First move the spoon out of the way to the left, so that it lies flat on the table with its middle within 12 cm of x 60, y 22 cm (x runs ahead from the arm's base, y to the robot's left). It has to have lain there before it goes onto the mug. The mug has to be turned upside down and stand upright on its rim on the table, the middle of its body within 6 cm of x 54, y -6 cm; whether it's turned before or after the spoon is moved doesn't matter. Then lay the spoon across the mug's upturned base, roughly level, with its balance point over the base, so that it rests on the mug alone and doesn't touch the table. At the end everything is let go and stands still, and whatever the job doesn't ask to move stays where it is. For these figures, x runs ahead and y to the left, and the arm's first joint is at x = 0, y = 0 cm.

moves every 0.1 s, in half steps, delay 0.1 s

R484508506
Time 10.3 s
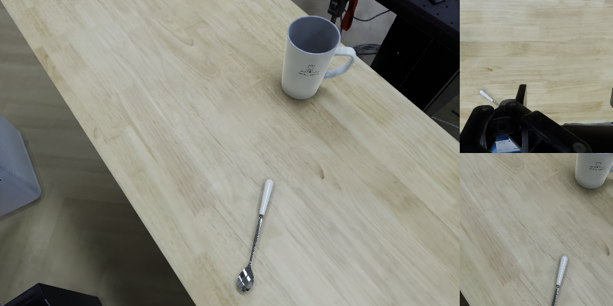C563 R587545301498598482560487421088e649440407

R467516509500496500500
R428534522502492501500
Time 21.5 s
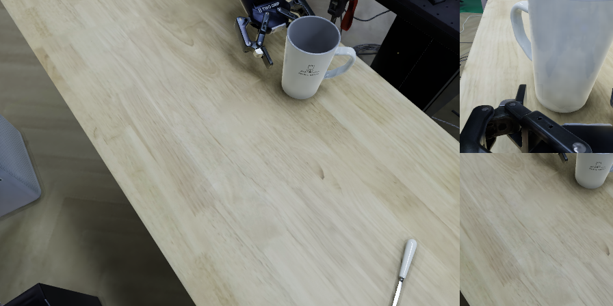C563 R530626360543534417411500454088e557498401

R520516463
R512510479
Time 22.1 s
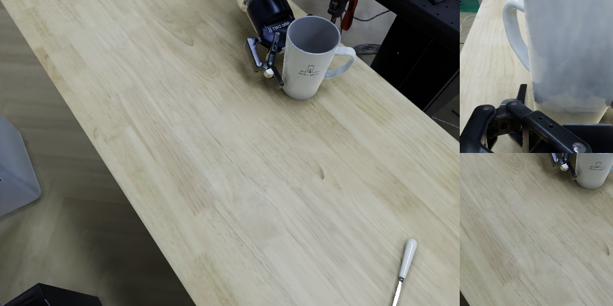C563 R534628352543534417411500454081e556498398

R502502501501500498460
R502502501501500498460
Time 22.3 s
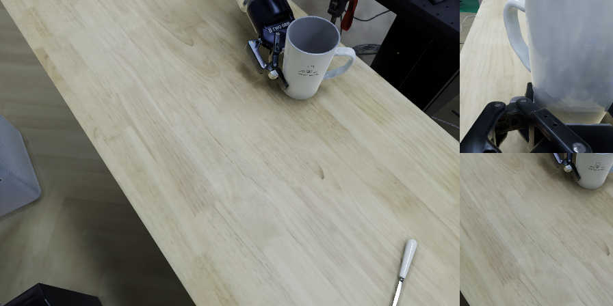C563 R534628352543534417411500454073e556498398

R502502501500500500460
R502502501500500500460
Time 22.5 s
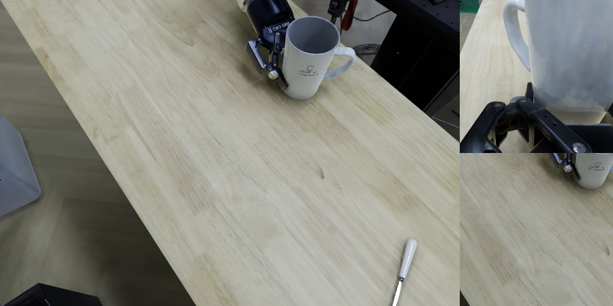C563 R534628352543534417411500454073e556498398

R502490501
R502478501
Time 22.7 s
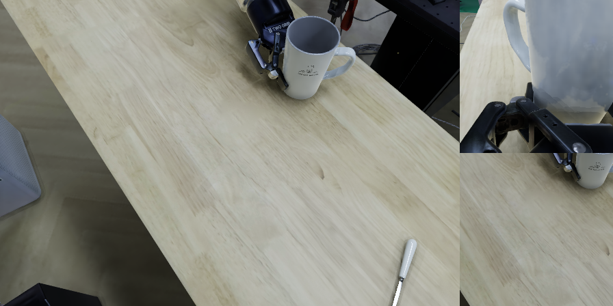C563 R534628352543534417411500454073e556497398

R501444494495496511490
R499414484488492521490
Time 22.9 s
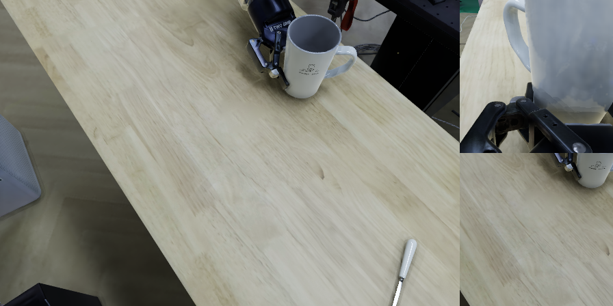C563 R534626352543534417411499454073e557495398

R503398466472482540490
R505402456462474557490
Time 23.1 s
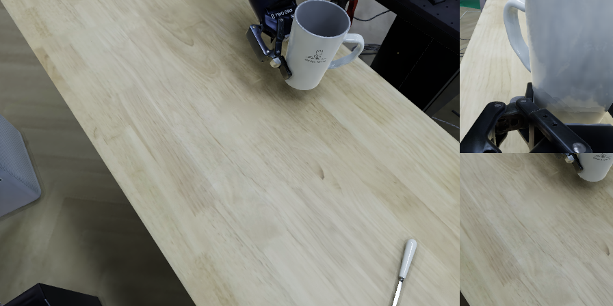C563 R534617350543534416415485450073e560488398

R506424450454472569490
R505438452452470575490
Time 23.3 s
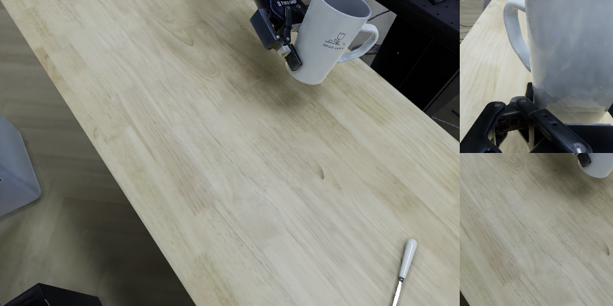C563 R534608345544531416427458446073e563482398

R506452450451472576490
R504460449450472578490
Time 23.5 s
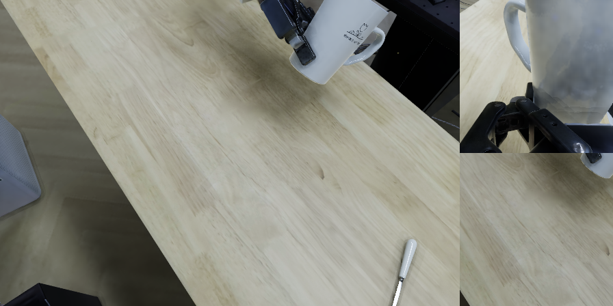C563 R534602339545529416450430449073e564479399

R502460448448474577490
R501458450448472577490
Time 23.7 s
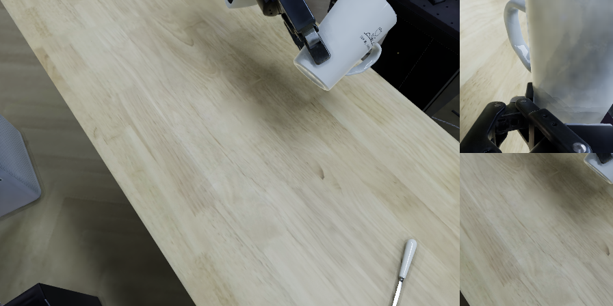C563 R535599334546526415479410461073e565478399

R500470449448474577490
R500478447450476578490
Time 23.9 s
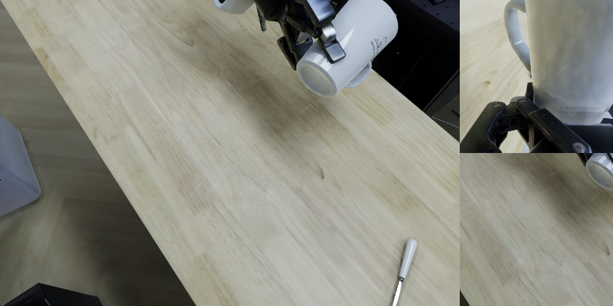C563 R535595328548524415511403479073e565478400

R501492445448478577490
R501500445446478577490
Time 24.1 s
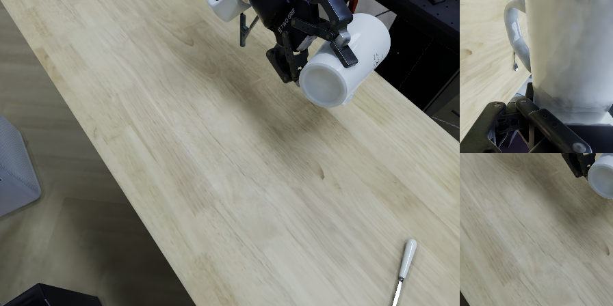C563 R535594323549522416541409500073e565478400

R499504446446478578490
R499502446447478579490
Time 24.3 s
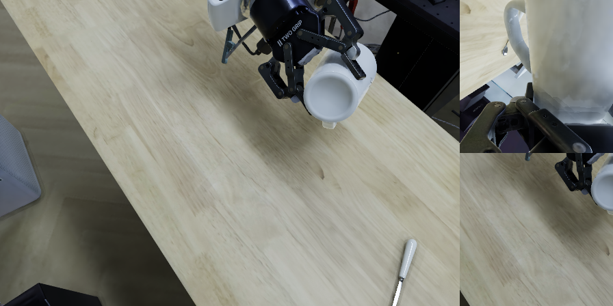C563 R536594317550520416565427521073e563481400

R499508445446482572490
R500516443444482567490
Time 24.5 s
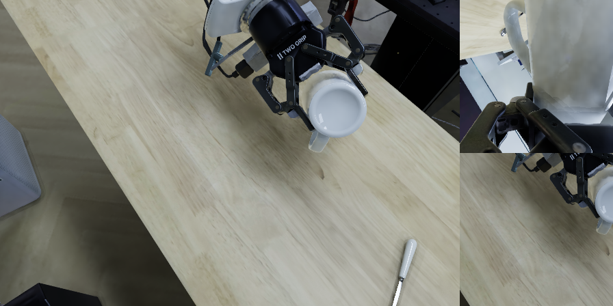C563 R536595311551518416580455539073e561485400

R500536453453488549490
R497542463462492533490
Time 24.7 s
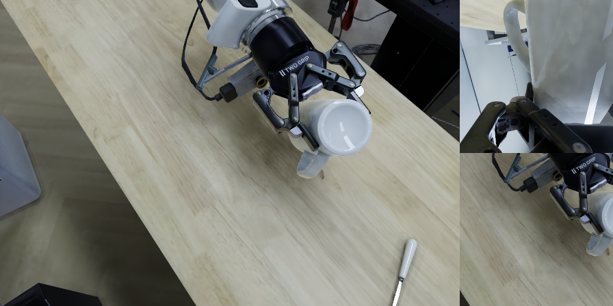C563 R536598305552514416585483550073e559491400

R497534483479496517490
R495526496491498505490
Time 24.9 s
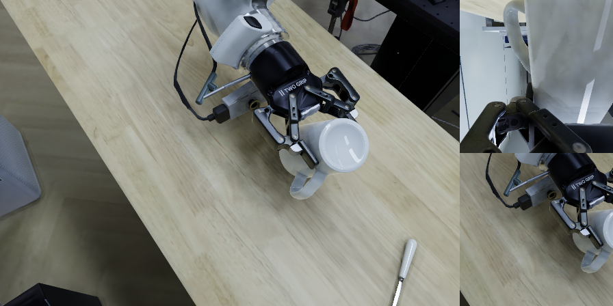C563 R536603302553509416585497553073e556498400

R494514508
R491508509e497520521
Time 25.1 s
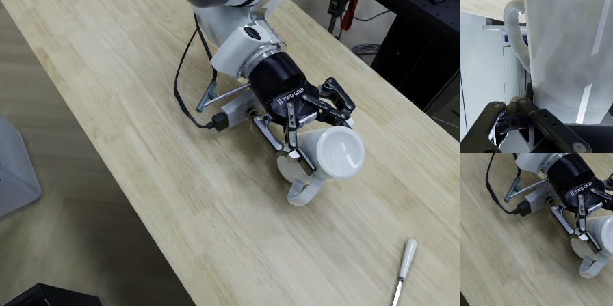C563 R536606302553508415585499553073e555502400

R489508515e497520525
R485512522
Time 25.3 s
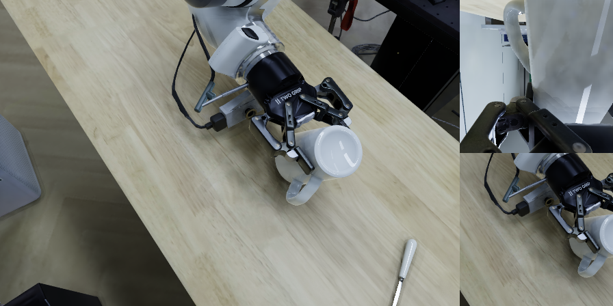C563 R535606302553508416585500553073e555503401

R482514529
R483516527
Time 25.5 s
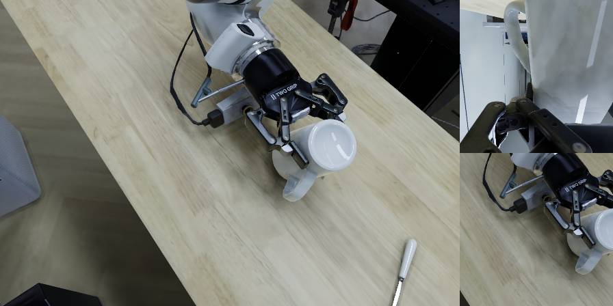C563 R534606305553506415585500553073e555505404

R483520527
R483522527e498522523
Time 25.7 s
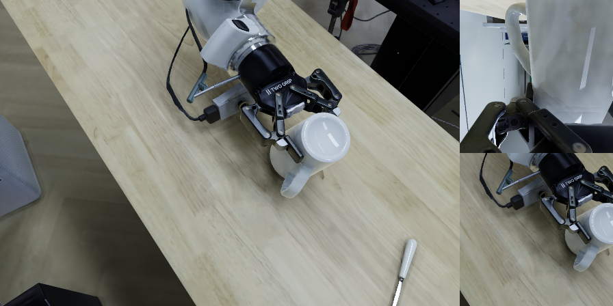C563 R532607307553507416585500553073e555506405

R485522526e499524526
R485522526
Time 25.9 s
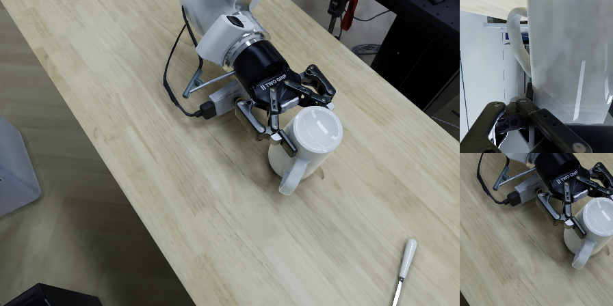C563 R530607310553506416585500553073e555507407

R490520517
R496514509
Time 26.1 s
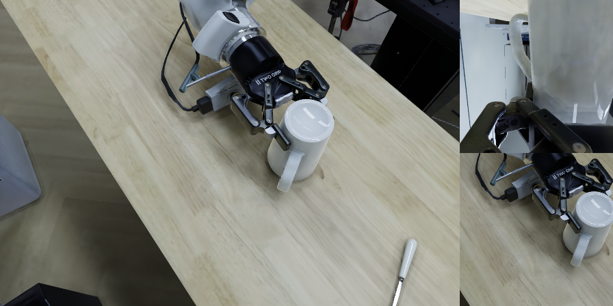C563 R529609313552507415585500553073e555509409

R499512502
R499510502
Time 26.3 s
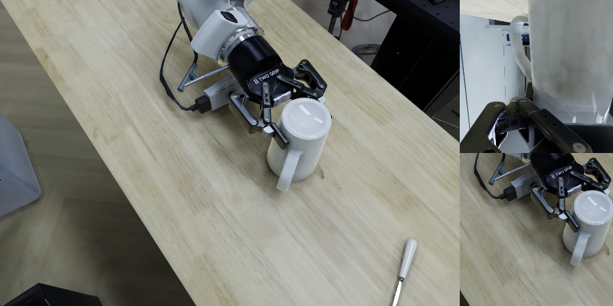C563 R528609313553507415585500553073e555509409

R499510502
R499510502
R499510502
R499510502
R499510502
R499510502
R500504500504498502515
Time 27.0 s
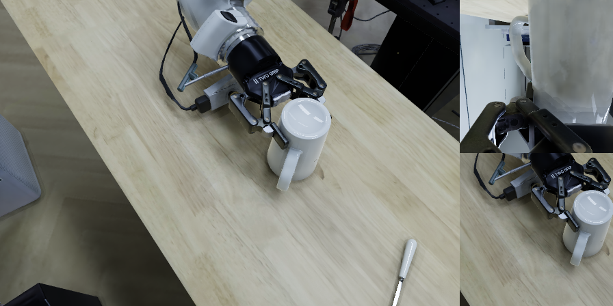C563 R528609313553507415585500553073e555509409

R500498500504498502515
R500498500502498501515
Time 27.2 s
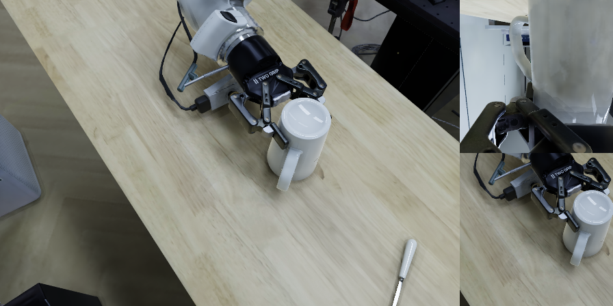C563 R528609313553508416585500553075e555509409

R502498501500500500511
hold
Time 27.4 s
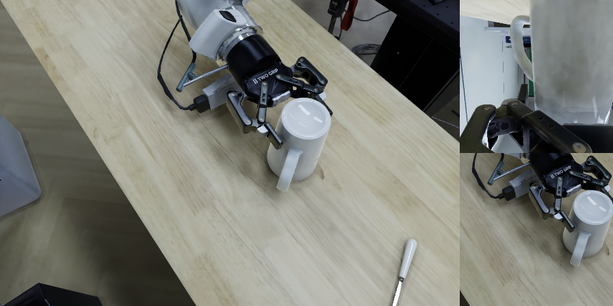C563 R528609313554508416584500554087e555509409

hold
hold
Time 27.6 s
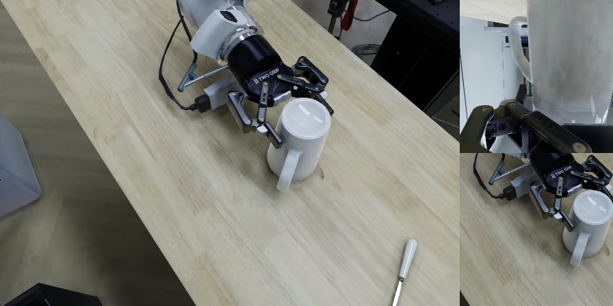C563 R528609313554508416584499554088e555509409

hold
R494488508
R489480515
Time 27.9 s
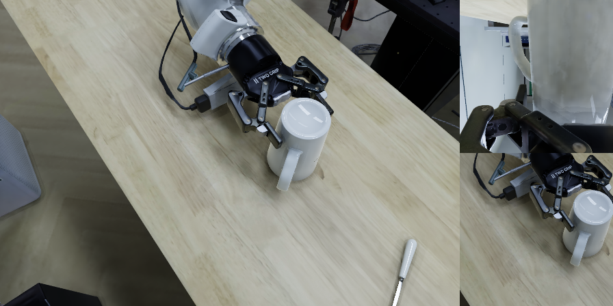C563 R528609313553508416585499553088e555508409

R484454524508504502500
R486438529515508501500
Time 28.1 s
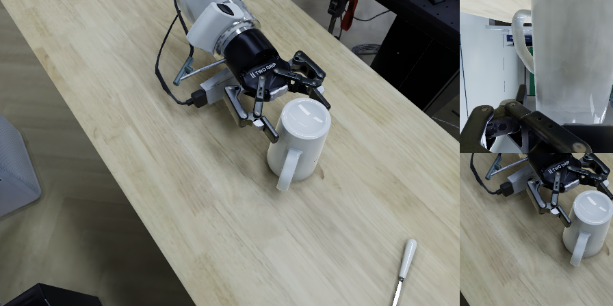C563 R526606315553509415585499553088e556505410

R500426509539520503500
R510426487556530502500e579316477
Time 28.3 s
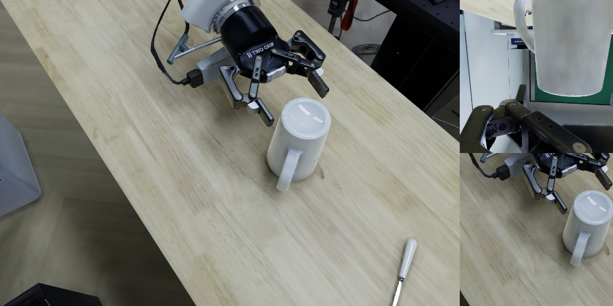C563 R524599318549516414587495549088e559495410

R542448449569536504460e603310436
R552464427572538503460
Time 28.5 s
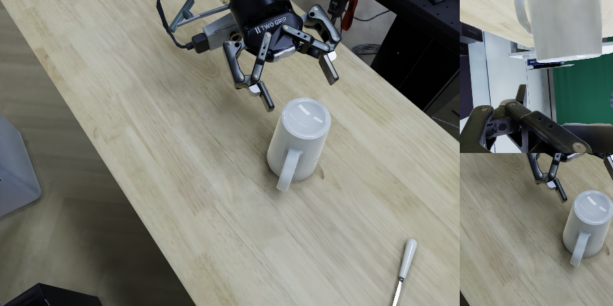C563 R526592315538536415592486536087e567476407

R564500406573540504460
R565510394573540504463
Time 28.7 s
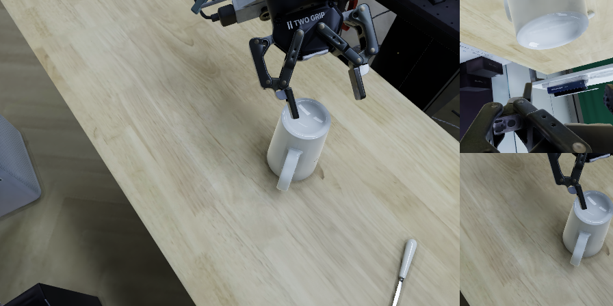C563 R531590307526558423596480517072e579461396

R562524405565534504472
R534518445539520503481
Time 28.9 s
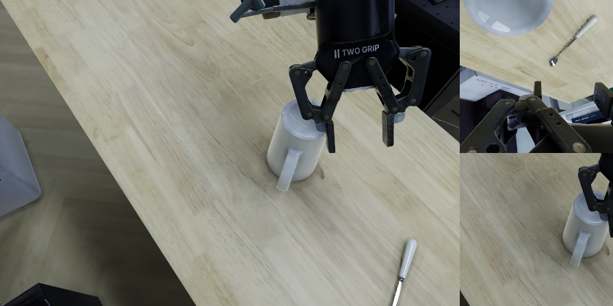C563 R539591296515577438598479498054e588455384

R519524474531516499490
R512520479528516498500
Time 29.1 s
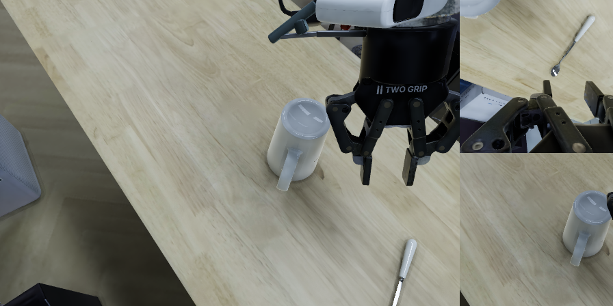C563 R543593290510585448597481488040e592454376

R534534452534516503492
R535536454529516505492
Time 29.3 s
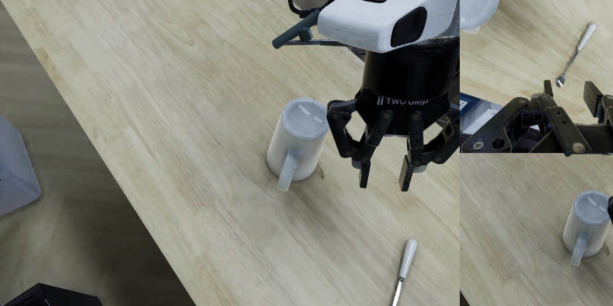C563 R545595287508590457596482481039e593454371

R527554471532516502493
R514542480526514501500
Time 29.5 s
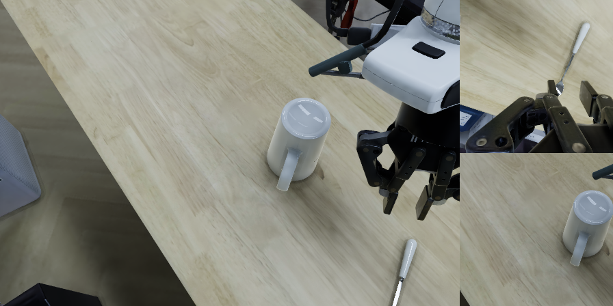C563 R550600283505594466595485473031e597456363

R529556461532516502500
R523542473523512502500
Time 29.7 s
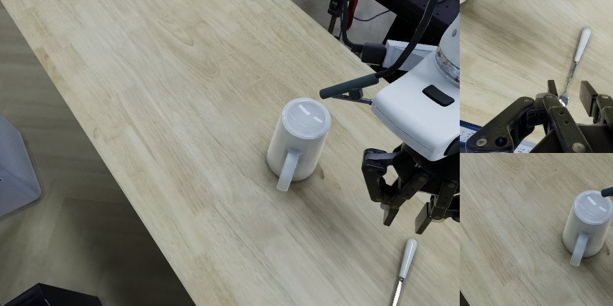C563 R553605280503597475594488467031e600459356

R528564464533516505500
R528574469530518501500
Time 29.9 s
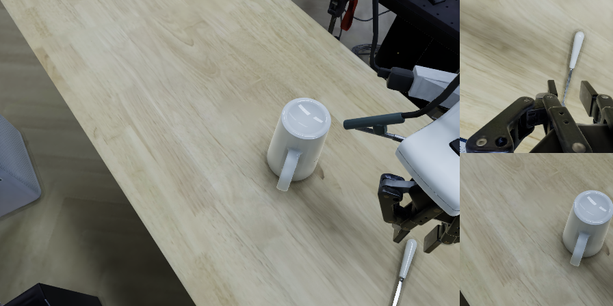C563 R556610277502599485592492461031e604463347

R536588457530512503500
R521566470513506501500
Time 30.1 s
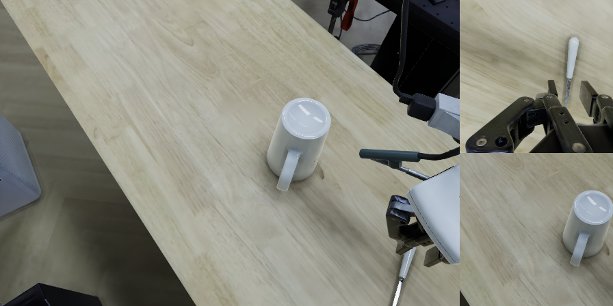C563 R561619273501600496589498455031e608469339

R496534494
R493504501
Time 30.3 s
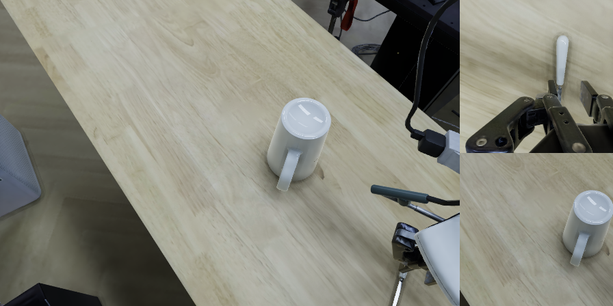C563 R563626271500600500588500453031e610475333

hold
R504500497
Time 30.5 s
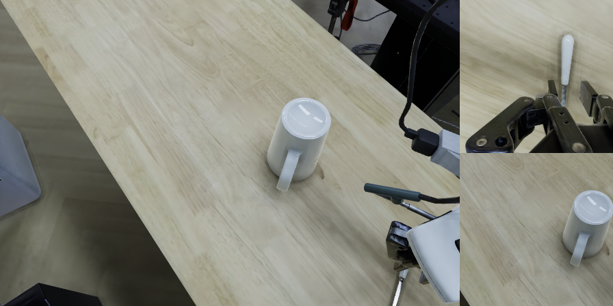C563 R562626271500600500588500453031e609475333

hold
hold
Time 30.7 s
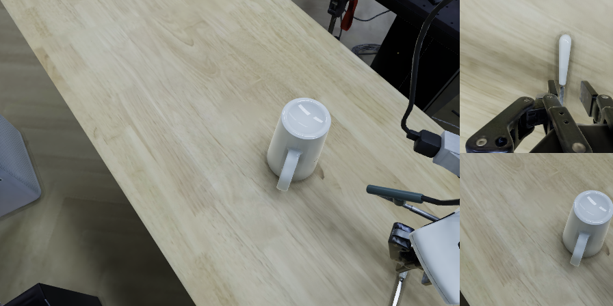C563 R562626270500600500589500453031e609475333

hold
R499510502
R497520501
R498530499
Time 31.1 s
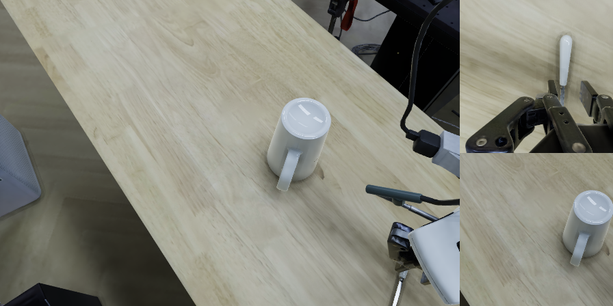C563 R562627271500600501588500453031e609476333

R497534496
R499524497
